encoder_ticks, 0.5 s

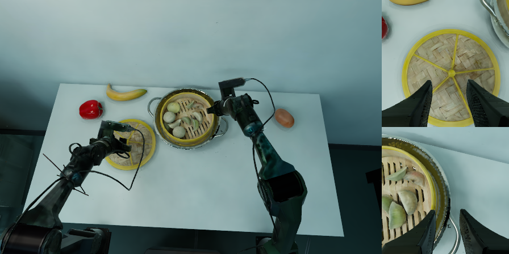R joints 18 118 -99 -2 49 5, 485 -126 146, 42 13 -90, 28 -96 -1, 30. L joints -5 84 -43 -12 22 13, 340 254 119, 51 -7 -86, -15 -99 -1, 41. Camera 52 -27 982, 38 2 -92, 5 -100 0
2254,3393,918,2029,2608,2099,30,1993,3007,1554,1911,2296,2195,41

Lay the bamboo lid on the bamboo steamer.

2155,3319,1032,2176,2534,1811,30,1977,3122,1490,1906,2284,2186,41
